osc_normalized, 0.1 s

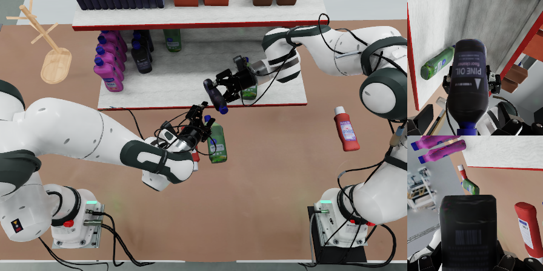R 415 -20 195, -34 91 -24, -30 -35 -89, 71. L 330 -8 220, 83 -55 -10, 31 31 90, 88. Camera -94 15 1044, 36 0 -93, 0 -100 0

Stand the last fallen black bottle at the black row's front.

[0.000, -0.001, -0.002, 0.000, 0.000, 0.000, 0.30, 0.000, 0.000, 0.000, 0.000, 0.000, 0.000, -1.00]
